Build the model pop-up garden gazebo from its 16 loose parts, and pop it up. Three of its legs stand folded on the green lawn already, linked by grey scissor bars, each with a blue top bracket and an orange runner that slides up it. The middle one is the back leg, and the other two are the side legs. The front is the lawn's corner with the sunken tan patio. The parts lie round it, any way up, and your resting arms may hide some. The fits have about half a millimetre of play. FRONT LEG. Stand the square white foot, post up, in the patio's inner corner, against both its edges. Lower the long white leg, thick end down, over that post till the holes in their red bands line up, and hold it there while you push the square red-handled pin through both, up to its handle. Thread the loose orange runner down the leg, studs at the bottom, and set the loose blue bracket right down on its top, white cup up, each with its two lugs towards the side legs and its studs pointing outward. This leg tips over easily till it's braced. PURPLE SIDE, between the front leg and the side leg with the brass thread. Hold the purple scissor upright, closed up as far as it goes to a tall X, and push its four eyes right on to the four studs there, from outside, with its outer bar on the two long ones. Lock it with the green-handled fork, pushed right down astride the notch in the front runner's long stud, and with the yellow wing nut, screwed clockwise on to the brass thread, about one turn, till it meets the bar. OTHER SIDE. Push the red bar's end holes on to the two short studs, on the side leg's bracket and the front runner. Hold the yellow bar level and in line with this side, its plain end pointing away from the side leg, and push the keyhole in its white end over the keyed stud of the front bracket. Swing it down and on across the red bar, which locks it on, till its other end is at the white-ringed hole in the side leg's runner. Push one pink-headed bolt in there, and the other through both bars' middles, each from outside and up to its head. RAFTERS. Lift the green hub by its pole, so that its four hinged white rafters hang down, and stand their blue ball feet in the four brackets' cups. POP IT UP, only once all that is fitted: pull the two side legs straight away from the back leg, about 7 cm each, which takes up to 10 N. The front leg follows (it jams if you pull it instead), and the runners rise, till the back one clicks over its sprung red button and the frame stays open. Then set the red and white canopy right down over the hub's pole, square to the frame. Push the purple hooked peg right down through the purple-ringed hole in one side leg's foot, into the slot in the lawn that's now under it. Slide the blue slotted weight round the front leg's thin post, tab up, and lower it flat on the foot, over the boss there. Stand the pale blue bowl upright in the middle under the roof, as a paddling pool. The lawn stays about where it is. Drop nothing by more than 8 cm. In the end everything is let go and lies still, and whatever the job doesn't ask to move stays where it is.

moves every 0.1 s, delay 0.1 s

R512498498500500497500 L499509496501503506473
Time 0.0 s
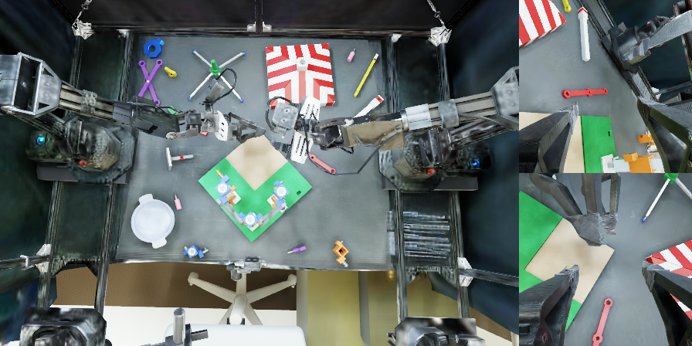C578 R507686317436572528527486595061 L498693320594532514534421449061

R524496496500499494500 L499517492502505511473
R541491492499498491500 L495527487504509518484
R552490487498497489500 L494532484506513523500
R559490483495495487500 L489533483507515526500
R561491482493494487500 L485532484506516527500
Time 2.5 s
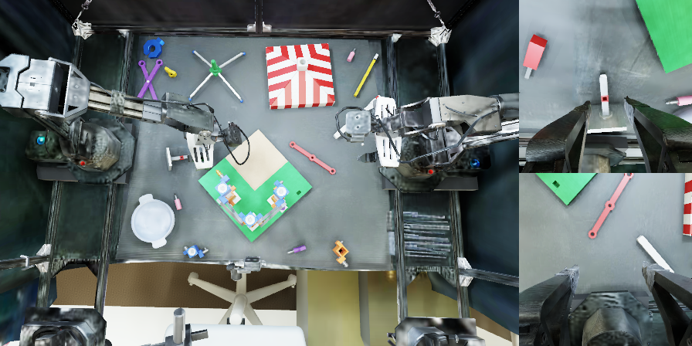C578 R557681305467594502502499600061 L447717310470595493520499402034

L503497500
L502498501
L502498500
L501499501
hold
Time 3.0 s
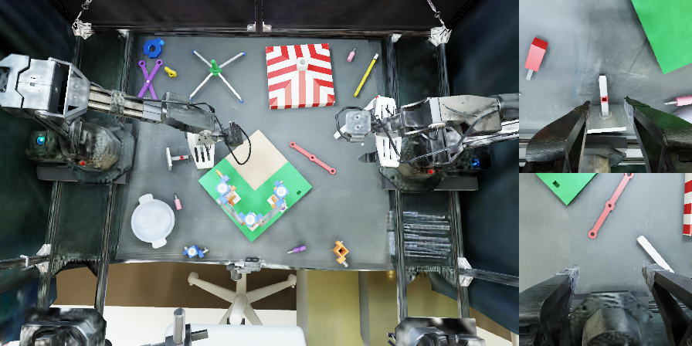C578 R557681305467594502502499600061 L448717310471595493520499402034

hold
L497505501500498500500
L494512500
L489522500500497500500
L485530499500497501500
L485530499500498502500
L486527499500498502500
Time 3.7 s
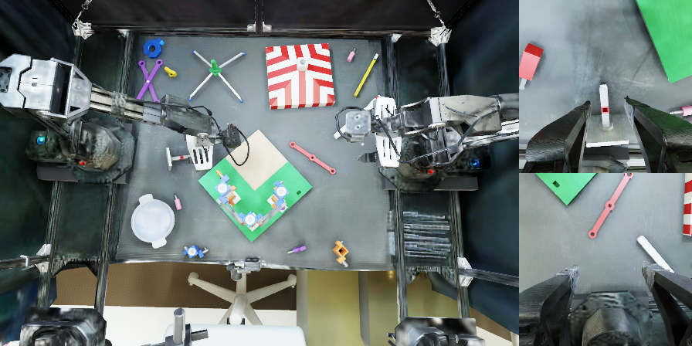C578 R557681305467594502502499600061 L446723310473596493520499402034

L487521499500498503500
L489517499500498503500
L491512499
L493508500
L493505500
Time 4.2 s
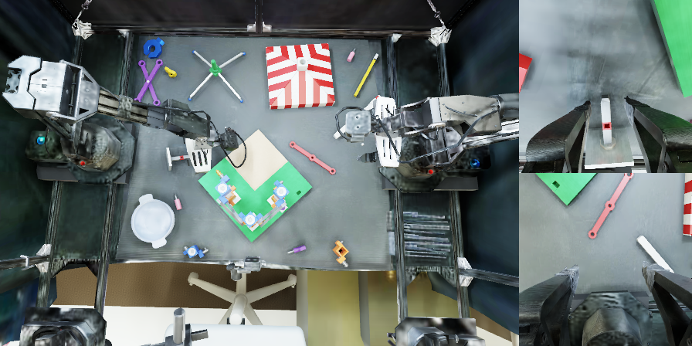C578 R557681305467594502502499600061 L445729309473596493521499402034

L493505500
L493505500
L493505500
L494504500
L497502500
L498501500
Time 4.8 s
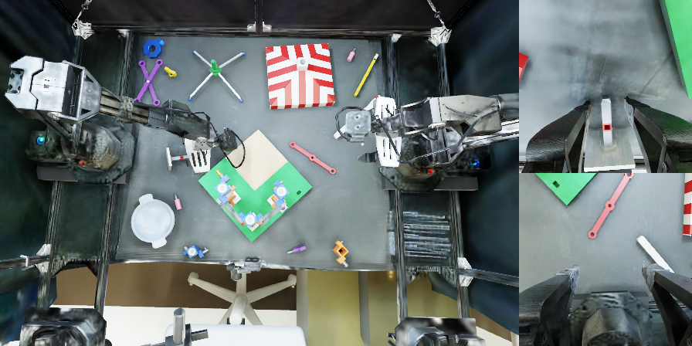C578 R557681305467594502502499600061 L443730309471596493522499402034

hold
L499501501500500500466
L499501500500500500466
L499500502500501500480
L499501502501501500491
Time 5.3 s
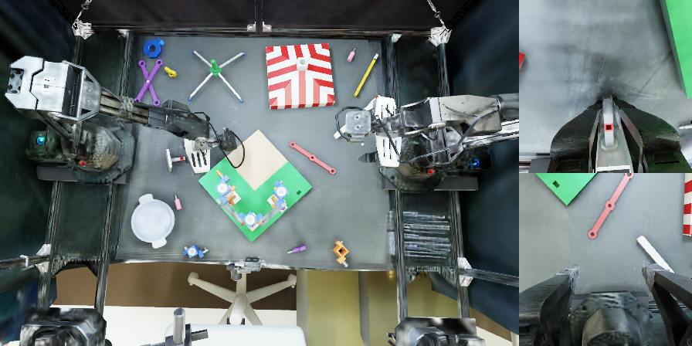C578 R557681305467594502502499600061 L443730309471595492523499403010

L499500502501501500491
L500500502501501500491
L500501502
hold
L499500502
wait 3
L499501502
hold
L500493501
L500485501
L505472500503504492491
L512462499504507483491
L518466497506512474491
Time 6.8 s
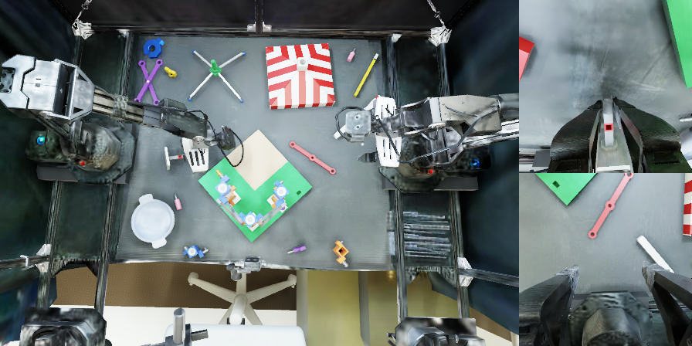C578 R557681305467594502502499600061 L443725309474597495521500402010

L520476495507515470491
L524482495507516468491
L525484495507517467491
L527483495505517467491
L528482494504517467491
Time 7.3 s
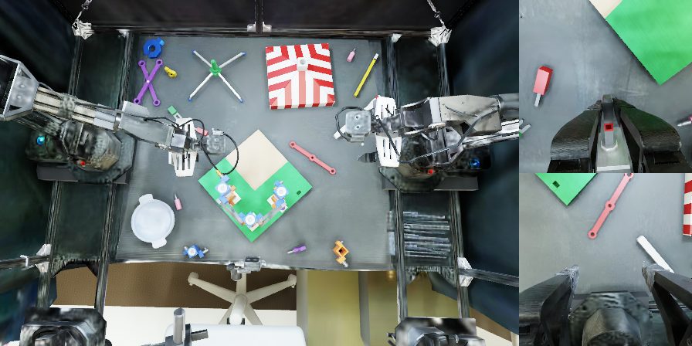C578 R557681305467594502502499600061 L451716308518598505501505400010

L530481494503517466491
L530480492502517466491
L533478490500518467491
L535476489498518467491
L539476489495519468491
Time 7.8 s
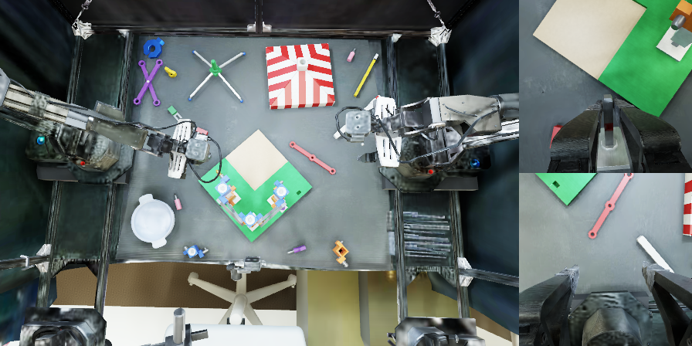C578 R557681305467594502502499600061 L463709305562578497481511402010

L541478489494519468491
L541484485490522472491
L542488484487522475491
L541490485483523477491
L543487485481523478491
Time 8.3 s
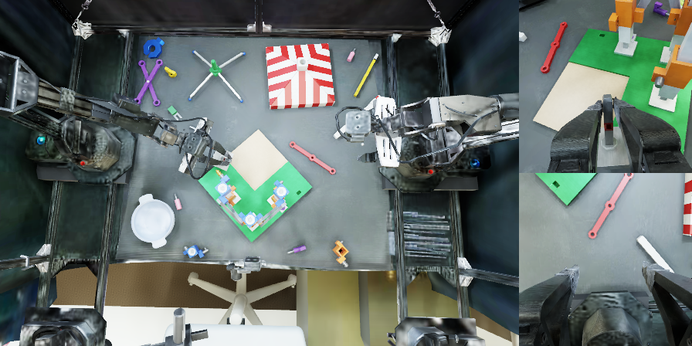C578 R557681305467594502502499600061 L479704300583545466458510410010

L539487487479524478491
L535488489479524479491
L528496492481521481491
L522503494484519483491
L514507495490513488491
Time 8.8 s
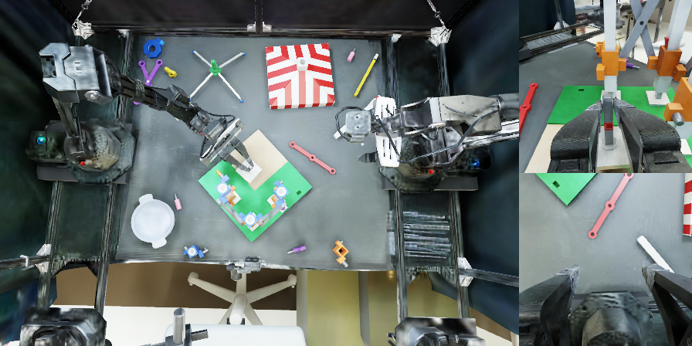C578 R557681305467594502502499600061 L494705295572509431431499427010

L508506497495507491491
L506500499499502494491
L505495500500501495491
L504492501500500496491
L504491501500500496491
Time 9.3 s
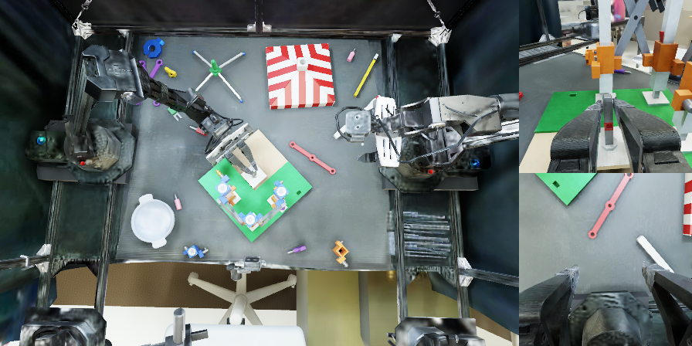C578 R557681305467594502502499600061 L495710293566500425425498434010

L504491501500500496491
L504491501500500496491
L504492500501500496491
L502494500
L502495500
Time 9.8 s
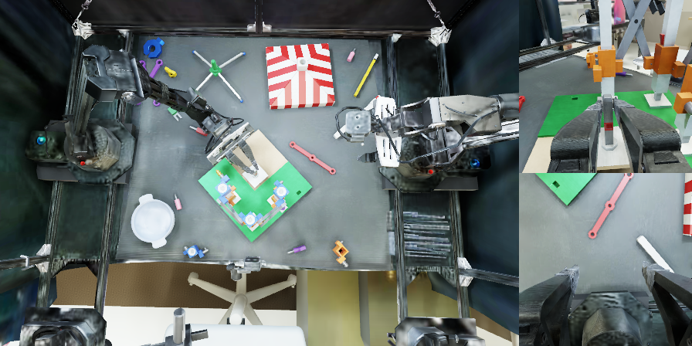C578 R557681305467594502502499600061 L496708294566498425425500434010

L501496500
L501497500
L501497500
L500497499
L500498500
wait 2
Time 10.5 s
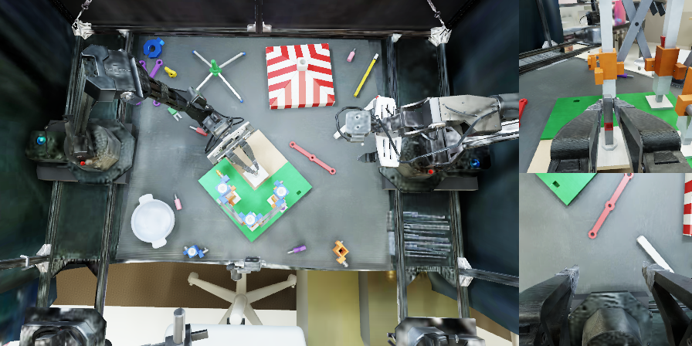C578 R557681305467594502502499600061 L496707294566498425425501434010

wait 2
L500504500
L500506500500501501491
L499506500
L499509499
L499513499499500503491
L499513500
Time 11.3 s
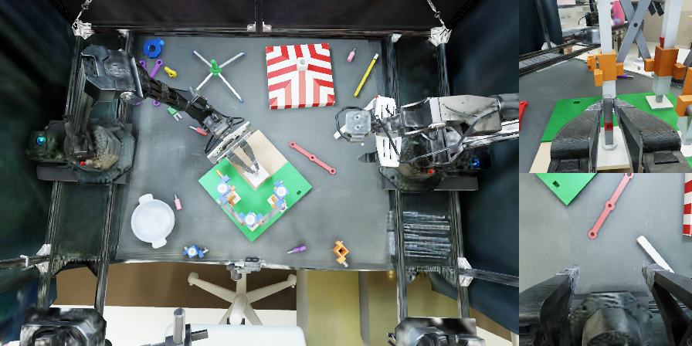C578 R557681305467594502502499600061 L496707294566497425425502434010

L499513500
L499513500
L499514500
L499514500
L499514500
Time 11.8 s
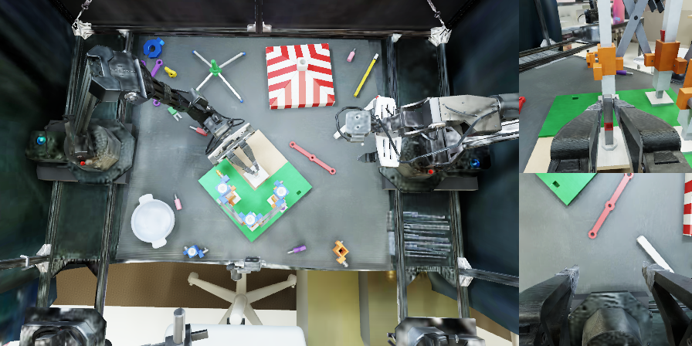C578 R557681305467594502502499600061 L496710294566498425425501434010

L499514500
L499511500
L499509500
L499509500
L499508501
